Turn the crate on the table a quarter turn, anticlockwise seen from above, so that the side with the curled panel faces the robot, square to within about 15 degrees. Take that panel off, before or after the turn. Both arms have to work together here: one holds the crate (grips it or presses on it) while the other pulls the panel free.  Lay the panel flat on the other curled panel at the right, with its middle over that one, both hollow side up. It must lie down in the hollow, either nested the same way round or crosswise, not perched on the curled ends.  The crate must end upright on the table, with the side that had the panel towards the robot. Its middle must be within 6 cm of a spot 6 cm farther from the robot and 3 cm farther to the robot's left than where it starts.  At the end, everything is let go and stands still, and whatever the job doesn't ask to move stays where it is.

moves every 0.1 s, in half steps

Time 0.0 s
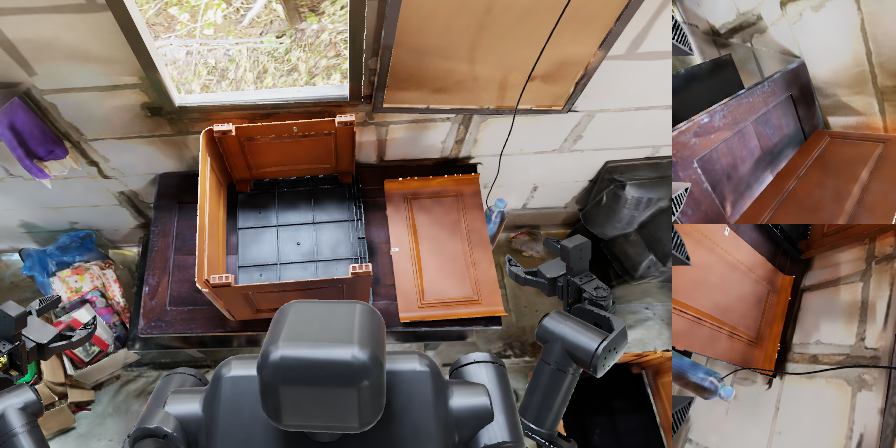C567 R603777356465557575591502541094e582766243 L360780323537559572589500454095e395743215

R494494498500496500500 L508494505500502500500
R486488495500492500500 L517486511500504500500
R471472492500484498500 L536468526500510502500
R461462489498478496500 L548456535498514502500
R449450485498470494500e552472496 L565444544498516502500
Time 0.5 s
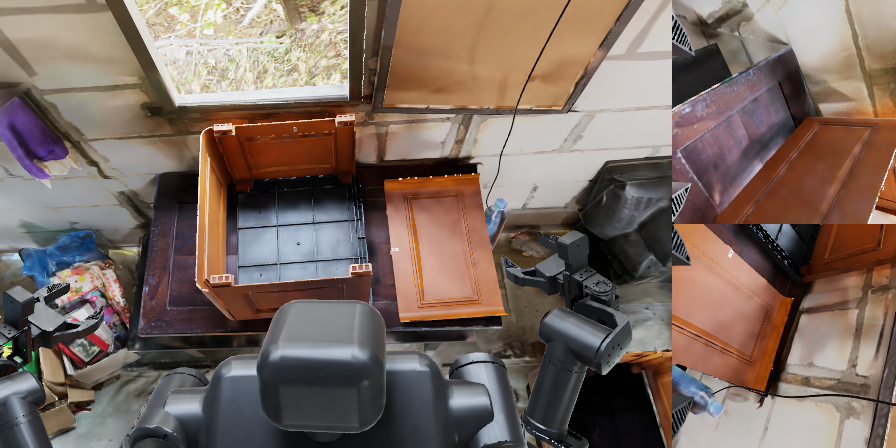C567 R598772354458558570587502550094e586764243 L366774328541559569586500449095e393742217

R439444482498464494500e558468500 L574438549500518502500
R439442480498464494500 L578432553500522504500
R437442480498464496500 L576432555500520504500
R437440482498464494500 L578432555500520504500
R437438484498464494500e566452526 L578432553498520504500
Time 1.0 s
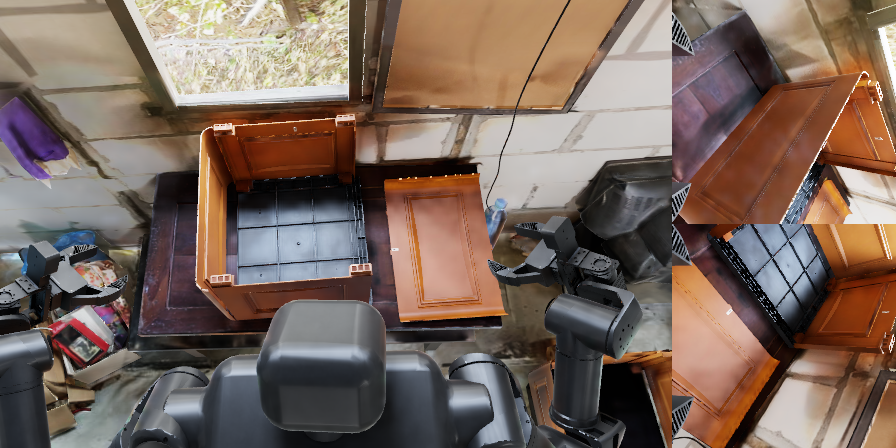C567 R580756348439562549563500578094e601756247 L387756342551562560576501435095e382737227

R445446486498468496500e562450522 L567444548500518502500
R459458487498474494500 L557456542500516502500
R461460487500476496500 L551466541498514502500
R476476494500486498500 L530478524500510502500
R474478494500486498500e531464510 L528486528500510502491
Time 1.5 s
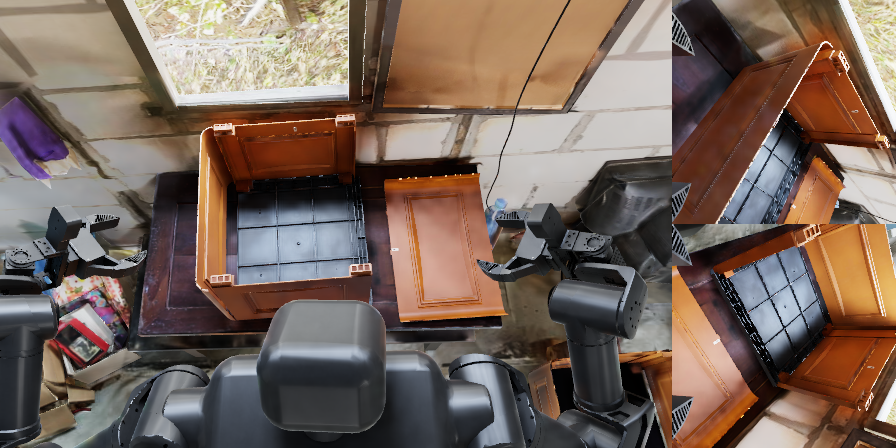C567 R570746346432564535546500589094e612747254 L399747352557563553567502426094e374730240

R461470489498480498500e539452517 L539486543498514502491
R463464486498478494500 L548480551498518502492
R453472487500480494500 L544486553500516502487
R447482488500482494500 L542492557500516502490
R445486486500484496500 L542496557498518502492
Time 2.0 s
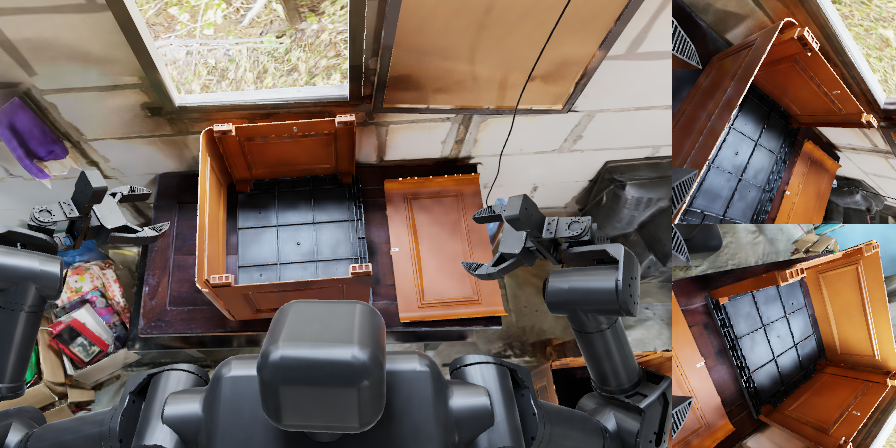C567 R559739342430567522530500595094e619738261 L411744365563564544555503417078e368717255

R465490492500490498500e517472517 L522498535498510502500
R459498493500492496491e515470519 L520500535496508502489
R447504490499492492491 L533498550498514502490
R433506483499488492492 L532498558498516504492
R457504489500490496500 L514508533496508504500
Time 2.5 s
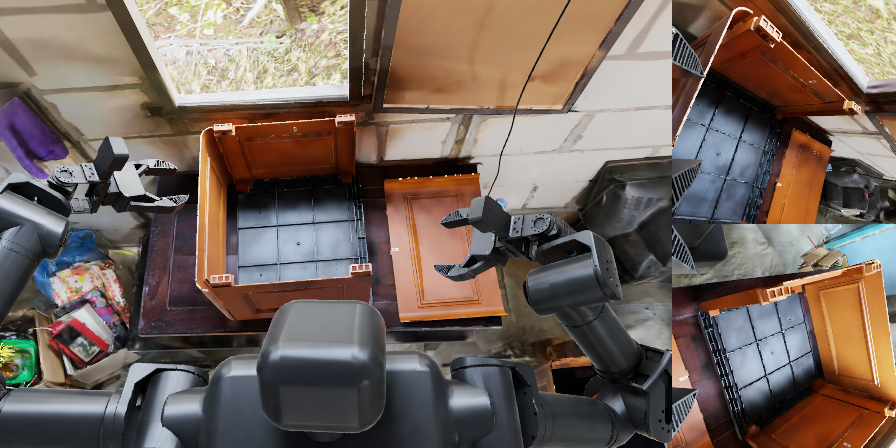C567 R547739340431571517523499597086e621732267 L420740376568563537545503411067e366691269

R457504491500492496493 L514516531494510506489
R441508488500492494494 L533506546496514502490
R429510483499490492495 L540502557498516504492
R455506489500492494500 L522510533496510502500
R455504489500492494493e493480549 L526510532496510502492
